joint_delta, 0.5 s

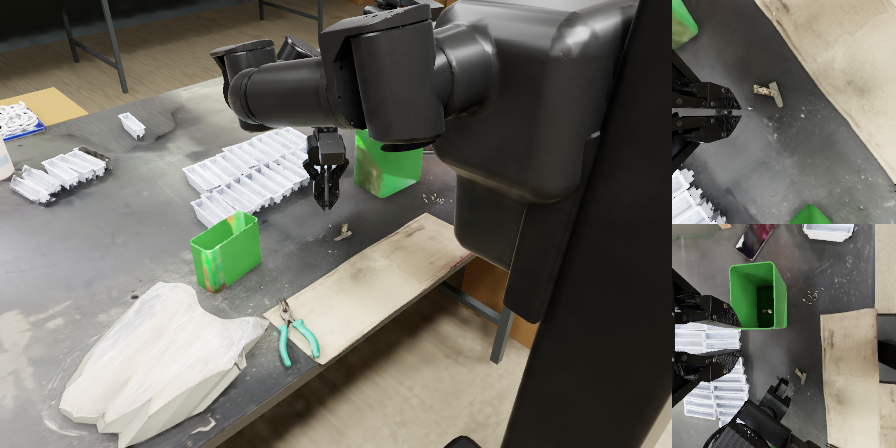R joints -97 -46 87 -90 1 -49 86, 454 -151 300, 8 10 -99, -5 99 9, 30. L joints -78 11 -93 -61 -42 -65 -58, 423 10 62, 0 0 -100, 52 86 0, 7. Camera -404 630 740, 64 -50 -58, -62 -79 0

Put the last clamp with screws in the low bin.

R500500500500500500500501 L492723536269683655321493
